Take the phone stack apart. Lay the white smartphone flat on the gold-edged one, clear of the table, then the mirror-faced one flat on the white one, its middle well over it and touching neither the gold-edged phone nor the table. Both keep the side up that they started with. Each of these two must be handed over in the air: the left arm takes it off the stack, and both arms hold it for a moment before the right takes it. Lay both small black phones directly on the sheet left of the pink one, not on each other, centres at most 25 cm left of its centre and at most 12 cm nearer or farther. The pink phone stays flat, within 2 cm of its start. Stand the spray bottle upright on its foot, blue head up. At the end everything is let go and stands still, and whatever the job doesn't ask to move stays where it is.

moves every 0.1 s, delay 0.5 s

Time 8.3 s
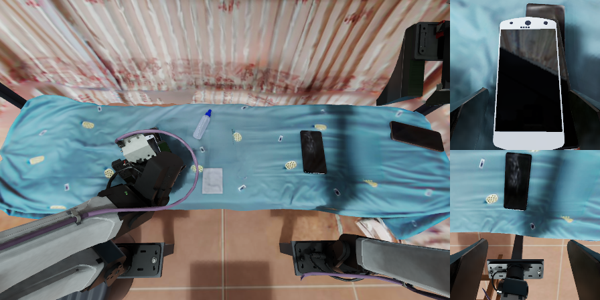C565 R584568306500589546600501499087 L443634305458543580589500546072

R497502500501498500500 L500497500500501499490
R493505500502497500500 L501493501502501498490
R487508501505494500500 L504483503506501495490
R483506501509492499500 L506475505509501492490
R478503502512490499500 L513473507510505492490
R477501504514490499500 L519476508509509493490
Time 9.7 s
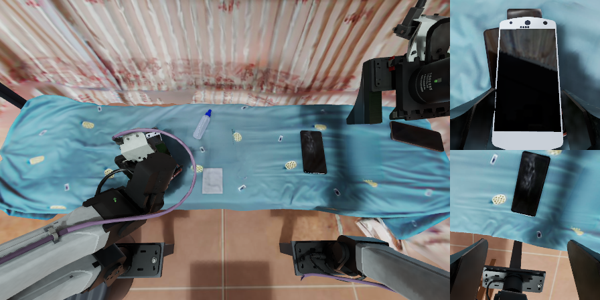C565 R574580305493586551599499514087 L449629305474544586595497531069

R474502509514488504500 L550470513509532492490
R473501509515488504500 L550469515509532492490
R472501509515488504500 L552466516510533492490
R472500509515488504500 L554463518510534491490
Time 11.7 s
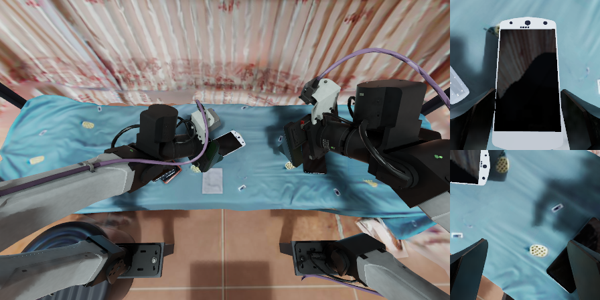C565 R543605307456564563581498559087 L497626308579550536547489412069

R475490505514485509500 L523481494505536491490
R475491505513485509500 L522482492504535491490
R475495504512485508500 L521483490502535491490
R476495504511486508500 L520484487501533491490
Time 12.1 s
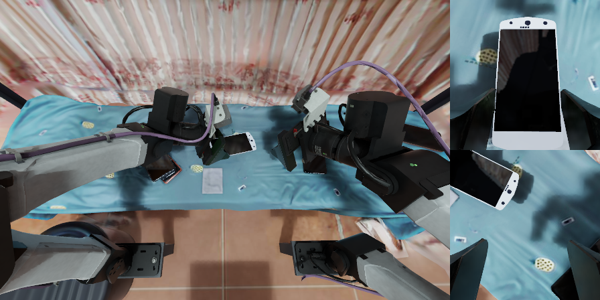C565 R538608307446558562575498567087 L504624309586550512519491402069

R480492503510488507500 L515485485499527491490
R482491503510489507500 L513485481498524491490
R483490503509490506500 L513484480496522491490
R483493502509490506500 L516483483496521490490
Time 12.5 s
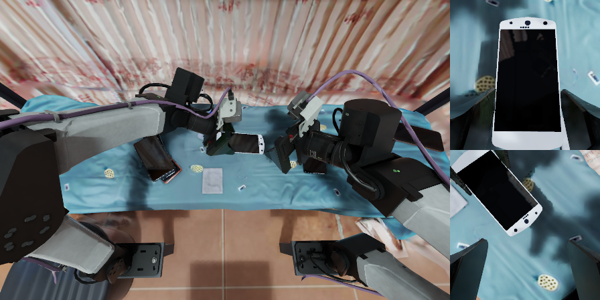C565 R534610308437550559568498574087 L509624311586550488489495401069

R485493501508491505500 L515483484496518490490
R485494500508490505500 L513484483495517491490
R485493500508490505500 L513483483494517491490
R487492500507492505500 L512482485494513491490
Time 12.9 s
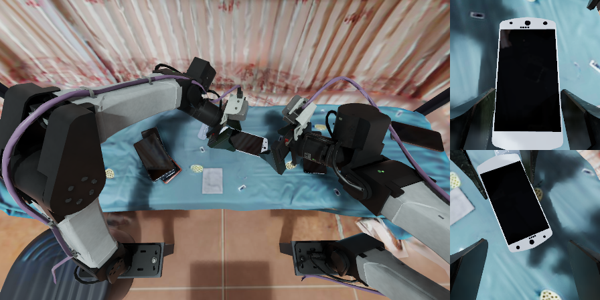C565 R530611309431545557563497578087 L511624312581551473470497405069

R489491500506493504500 L508484483492508491490
R491490500505495503500 L506483482492504492490
R492491500505495503500 L507482486492502491490
R493492500504496502500 L509483489493501491490
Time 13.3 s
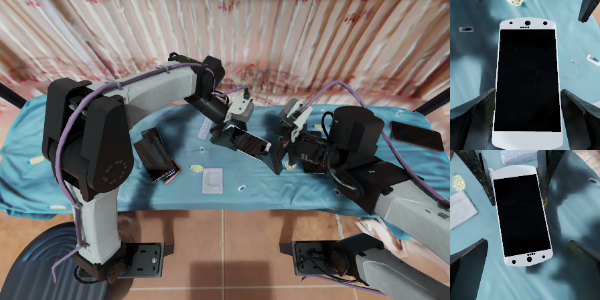C565 R528613309426541554558497581087 L514624312575552459452499412069

R493492500504496502500 L510483491493501491490
R494494499503496502500 L510484493494500492490
R496496499502497501500 L509487495495500493490
R498498500 L506492495496499495490
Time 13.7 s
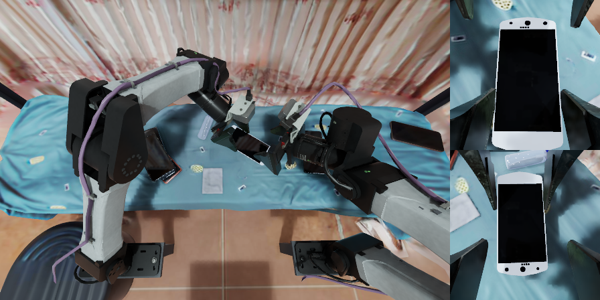C565 R527612309425539553556496583087 L513624310572552453446498416069

L504494497497499496490
L503497499498499498490
hold
hold
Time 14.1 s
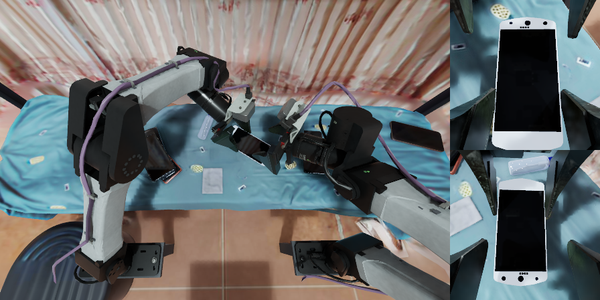C565 R525611309422536552554495584087 L515621309573547451445498416069

hold
hold
hold
hold
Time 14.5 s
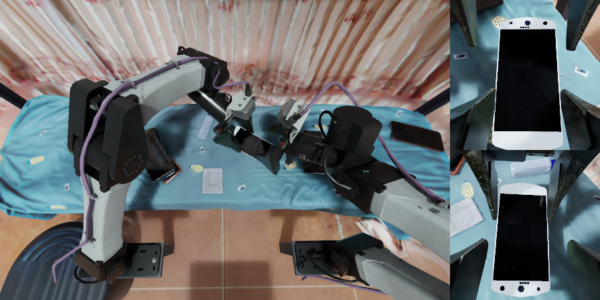C565 R525611309422536551553495585087 L516619308575543450446498416069

hold
hold
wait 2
R498502499499500500500
R496506498498499499500 L499501500
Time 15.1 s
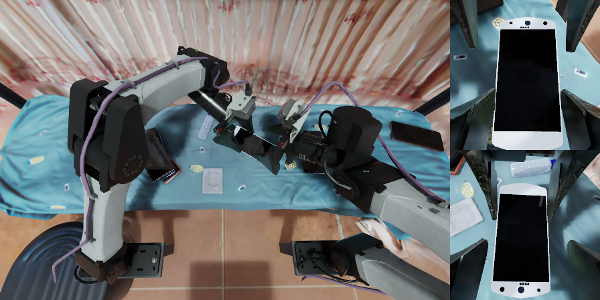C565 R525611309422536551553495585087 L516619308575543450446497416069

R496510499496499499500
R498512500495500499500
R500508501497501499500
R500506501498501499500
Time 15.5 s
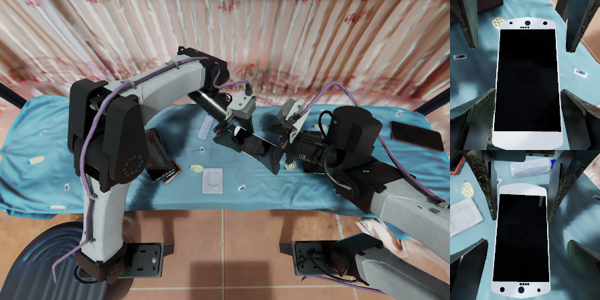C565 R525611309422536551553495585087 L516619308575543450446497416069

R500506501498501499500
R501508501497501499500
R501509501497501499500
R501508501497501499500
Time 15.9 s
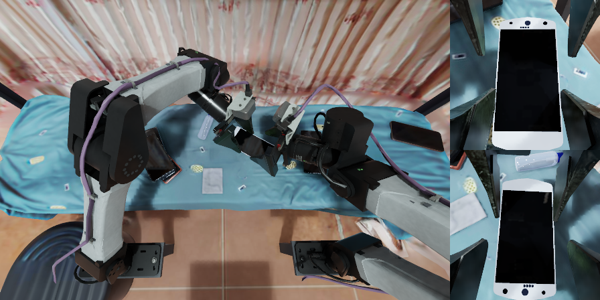C565 R524615308422539548551498586087 L516620308575543450446496416069

R501506501
R501503501
R501501502
R501501502
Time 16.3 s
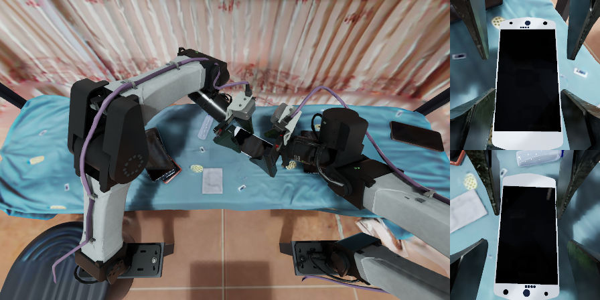C565 R523617308422541547551500586087 L516620308575543450446496416069

R501501502
hold
hold
hold
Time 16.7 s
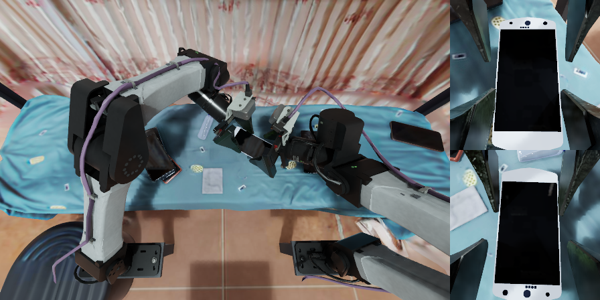C565 R523618308422542546551501586087 L516620308575543450446496416069

hold
hold
hold
hold
hold
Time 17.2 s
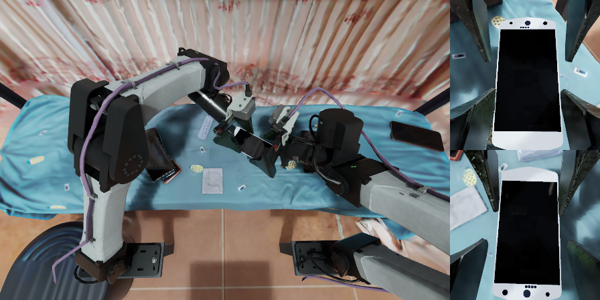C565 R523618308422543546551501586087 L516620308575543450446496416069

hold
R501502500
R501503500498501499500
R501504500
R501504499
R500503499
R500502499
R500502499
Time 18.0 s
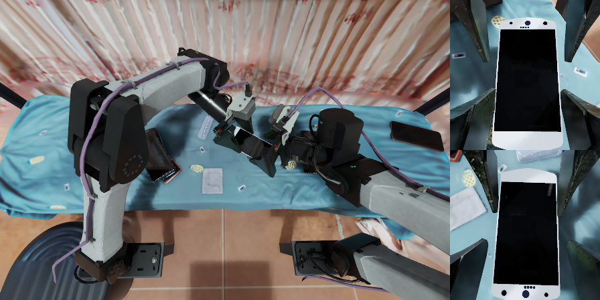C565 R523618308422542546552501586087 L516620308575543450446496416069

hold
hold
hold
hold
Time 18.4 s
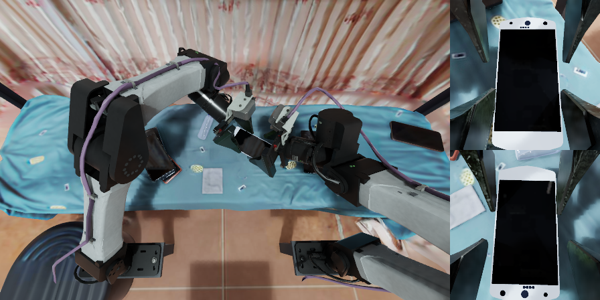C565 R524619309423543547552501585087 L516620308575543450446497416069

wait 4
R500501499499500500461
R500501499499500500461
R500501499499500500477
R500501499499500500480
R500501500499500500479
R500501499499500500479
hold
R500501500
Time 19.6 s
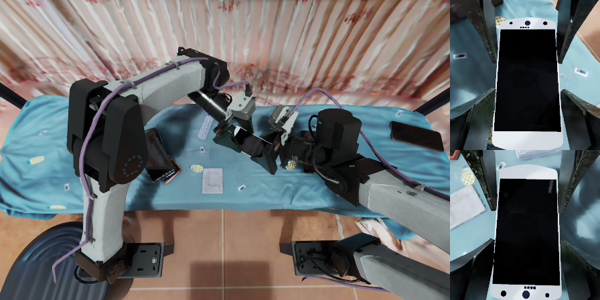C565 R524619308423543546552501585070 L516620308575543450446497416069

R500501500
hold
R500500500
hold
L500500499500500500518
L500500499500500500518
L500499499500500500515
R499493503504499501490 L501502500
R498489505506499502490 L501504500
R498489505506499502490 L500504500
R498489505505499502490 L500505500
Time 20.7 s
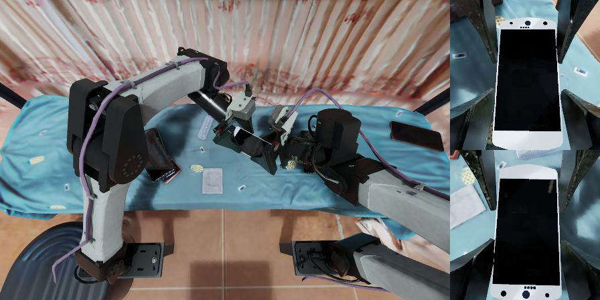C565 R524621307423546545552504585070 L516619308575543450446497416086

R498489504505499502490 L501504500
R498490504505499502490 L500504500
R497491503504499502490 L500504500
R498492502503499501490 L501504500
R498495500 L500504500
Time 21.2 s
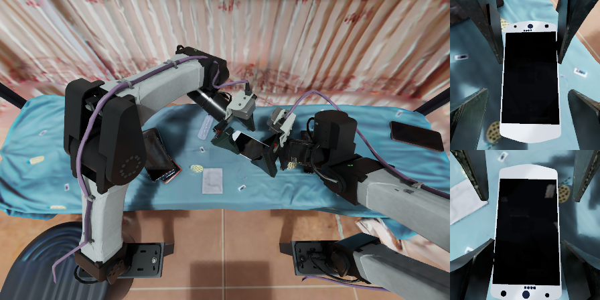C565 R524622307424547544552505585070 L516619308575543451446498416086

R499497499 L500504500
L500504500
L500504500
L500504500
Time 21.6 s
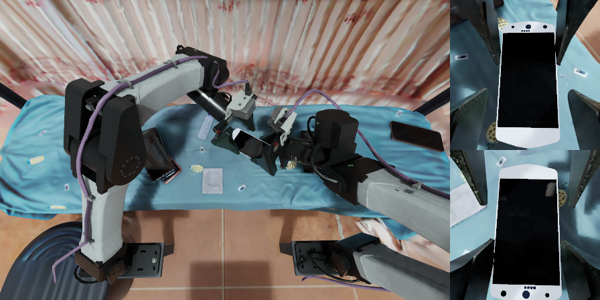C565 R524621308423545546552503585070 L516619308575543451446498416086

L500504500
L500504500
L500503500
L500502500
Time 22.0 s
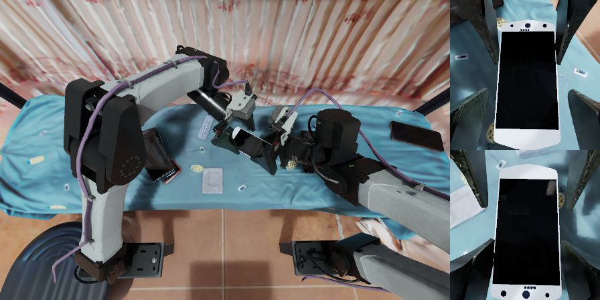C565 R524620308423544546552502585070 L516619308575543451446498416086

hold
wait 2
L501496500501500499500
L500493500502500498500
L500484500504500497500
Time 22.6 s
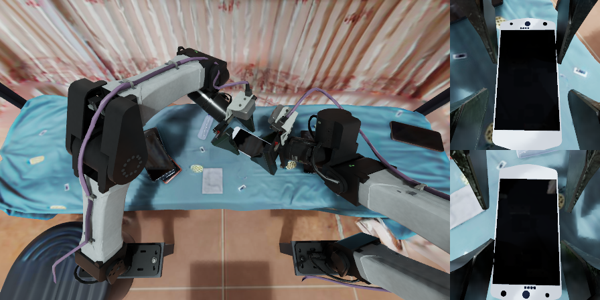C565 R523620308423544546552502585070 L516619308575543450446497416086

L500475500506500496500
R506501500500504500490 L494473500506496496500
R512501500500509500490 L489471499507491496500
R525502500500516500490 L483471501507484496500
R537507502498524499490 L481472506506477497500
R552514506497532497490 L475479510502472499500
R566520513495539495490 L471484514500468501500
R564524519494538493490 L475489515498474503500
R573526524493544492490 L473491513495473504500
R566527527494541490490 L479493508494480505500
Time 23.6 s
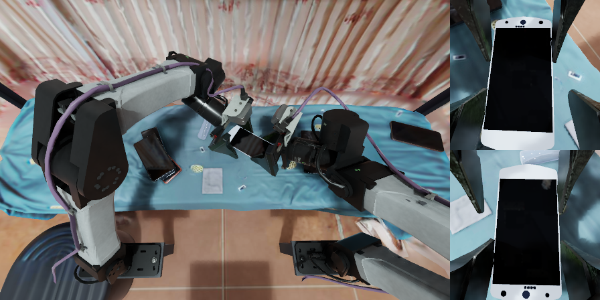C565 R523615305420538547551502586070 L514616304581542458453503412087

R557524511494534494490 L480490510500478502500
R534522500493521497490 L489483517507483500500
R540521497493523498490 L483482517508479499500
R547520498493526499490 L481481521509475498500
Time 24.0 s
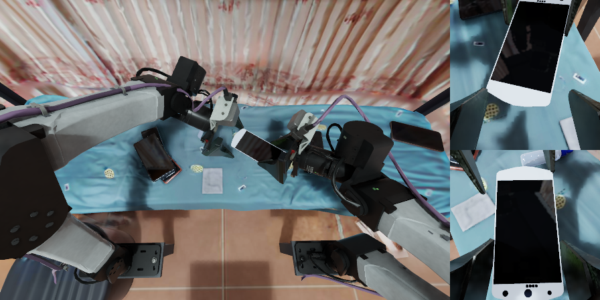C565 R534614306431537562567502574070 L508615304588541477474501403087

R540520497493523499490 L483483519509478499500
R543520497493524499490 L483482522510476498500
R546520496493526500490 L482481524511474498500
R540520496493522500490 L483483521510477498500
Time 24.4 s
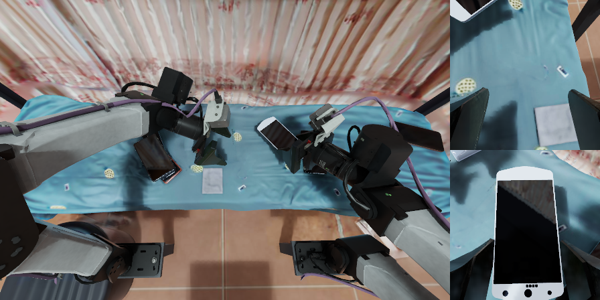C565 R546614309447539575582499558070 L503617302589544485488492401087

R543519496494524500490 L481481523510475498500
R545519495494526500490 L479482525511472498500
R539518495494523500490 L481483523510476498500
R543516495494525500490 L480482524511475497500
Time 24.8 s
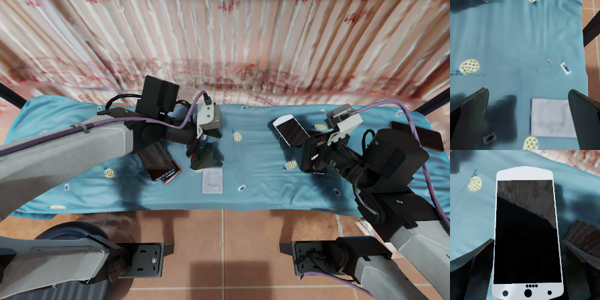C565 R556614310461540583591499542070 L498617301589545500505490401087

R546516495494526501490 L478482526512472497500
R540515495495523501490 L480483523511476497500
R544512496496525500490 L478481524512474497500
R546510497497526500490 L476480526512471497500
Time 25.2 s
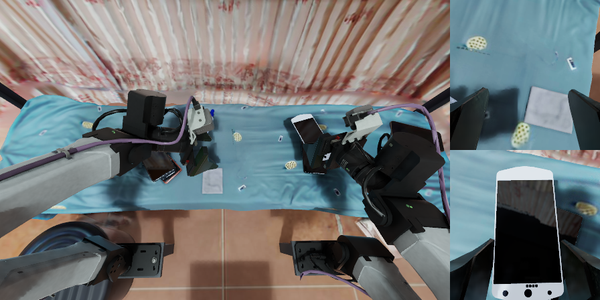C565 R567614310478540589597500524070 L493619300587547516524489404087

R540510497497523501490 L479481523512475497500
R545508498497525500490 L477480524512473497500
R548504499498527500490 L475480524512471496500
R542502500499523500490 L479480522512476497500
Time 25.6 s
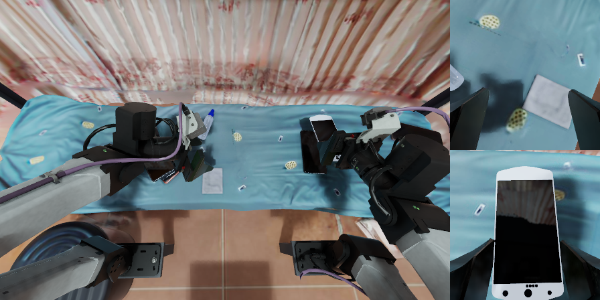C565 R578615309496542590600500505070 L488621301581549533543488411087

R546496502501525499490 L477478522513474496500
R550493503502527498490 L475478523513471496500
R544493503503524498490 L479479520513475496500
R547491502503526497490 L478477521513473496500
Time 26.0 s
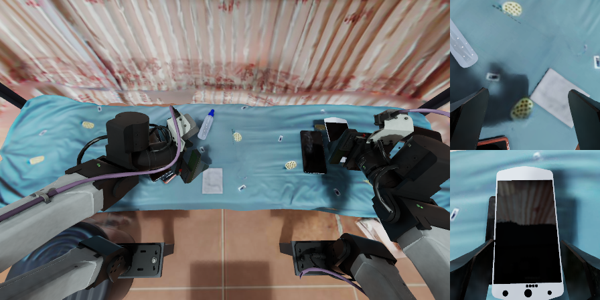C565 R588618307512546588599501486070 L482624302572551548561489421087

R551491501503528497490 L476477522513471496500
R553491501503532497490 L473479520513467496500
R552491500503534497490 L472478519514465495500
R545492499503535497490 L472477520514463495500
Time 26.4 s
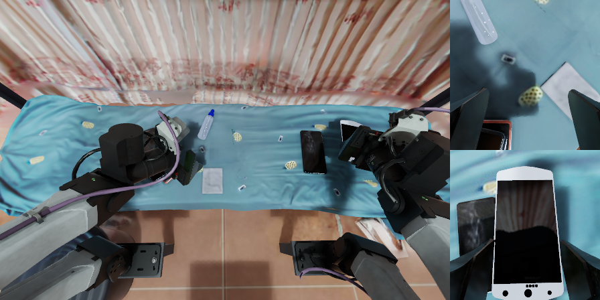C565 R598618307528549583595500468070 L476626302560552560575489434087

R541492497503536497490 L471476521515462494500
R537493496503537496490 L471475521515461494500
R534494494503537496490 L469475520515460494500
R533496492502537496490 L469476518515460493500
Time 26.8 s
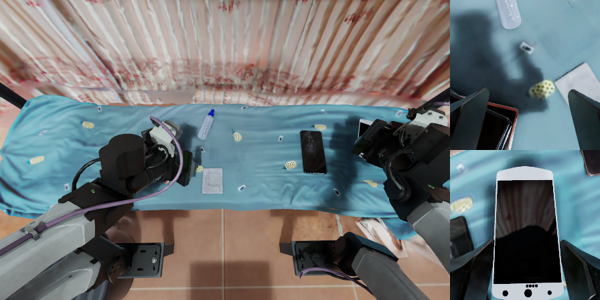C565 R607617307542549576588499452070 L472628302547553570586491449087

R533498489502538497490 L468478516514460494500
R532501486500538497490 L467482514513460494500
R530504484498538497490 L467483512513460495500
R528506482497538497490 L468481512513460495500
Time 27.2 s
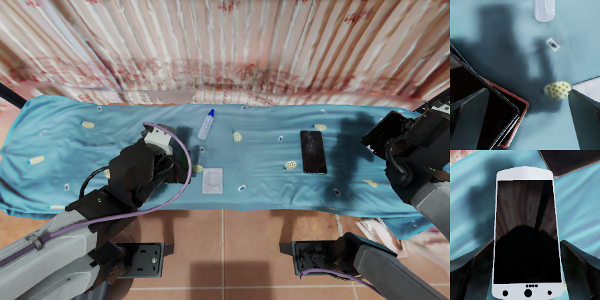C565 R616616308561549563572498431070 L467630303526553581596494473087

R526506480496538497490 L470478512514461495500
R525507477495538497490 L471476512515461495500
R524507476494538497490 L471479510515461496500
R523509473493537496490 L473484507513467499500
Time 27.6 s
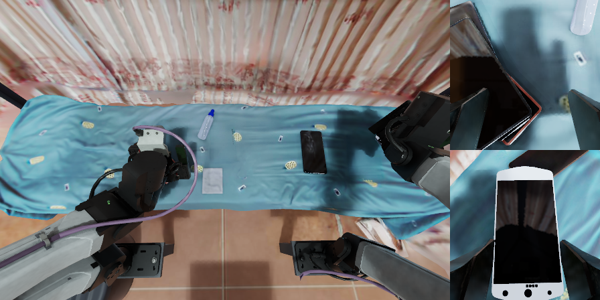C565 R622613310576547545550501414070 L460631305501550586600495502087

R521510471491535496490 L477487506511473501500
R517510468490529495490 L481486505511480501500
R516509467489526495490 L487485506511486502500
R515508466488524494490 L490485506510490502500
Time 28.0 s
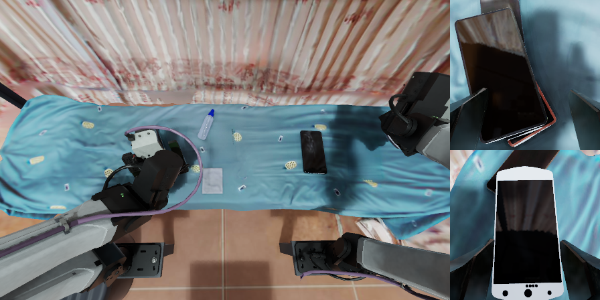C565 R629612312585548520521504402070 L453632306471549582593495535087

R516507469487524494490 L491487506508492503500
R514507470487521494490 L492488506507493503500
R514506468486521494490 L493488506507494503500
R513505467485521493490 L494489506507495502500
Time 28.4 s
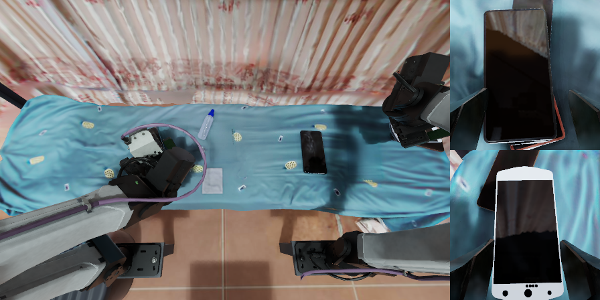C565 R632612313586551501498506400070 L448634306457548577586495551087

R512504469484516493490 L494488506507495502500
R509505469484511493490 L495487506507495501500
R506504468483507493490 L495487506507495501500
R507503471483506492490 L495486506508495501500
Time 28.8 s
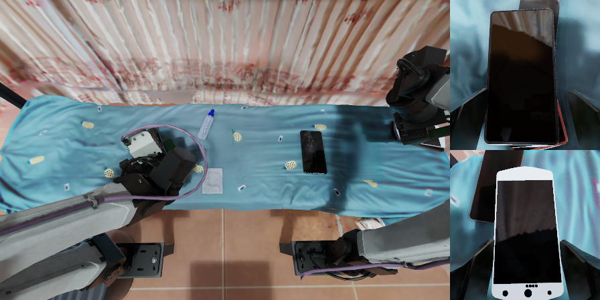C565 R635612313584554488481508402070 L447635306454547575585497553087

R507502473484505492490 L496486507508495501500
R508502474484505492490 L496486506507496501500
R507501477485504492490 L497488506506497501500
R506499481487503493490 L498491504505498500500
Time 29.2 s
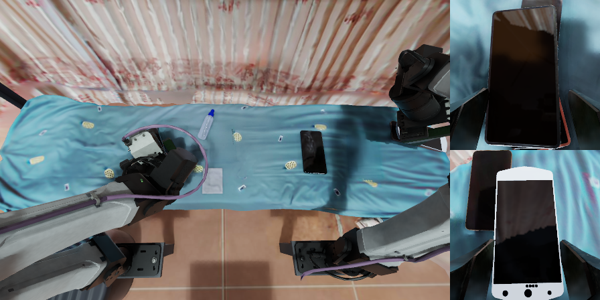C565 R636613312581555481472508404070 L447635305454547575585498553087

R505496485490501494490 L498492503504498500500
R504494490493501495490 L499494503503499500500
R503495493496500496490 L500495502
R502497495497500497490 L501496502
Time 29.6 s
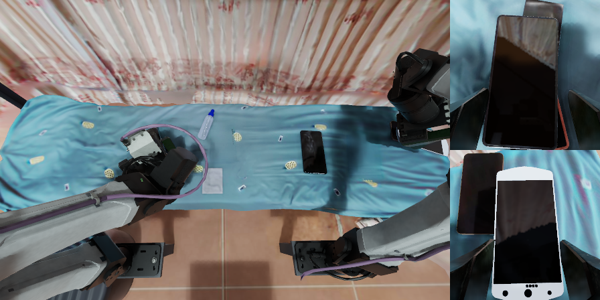C565 R636614309581552475469503405070 L446634306451544575583497555087

R501500498 L502497502
L502498501
hold
hold
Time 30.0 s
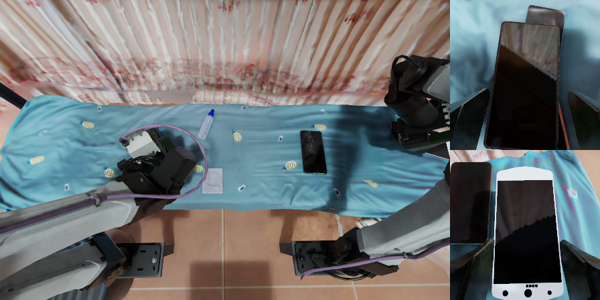C565 R637614306583547470468498405070 L445633306450542575582497557087

hold
hold
hold
R505504507
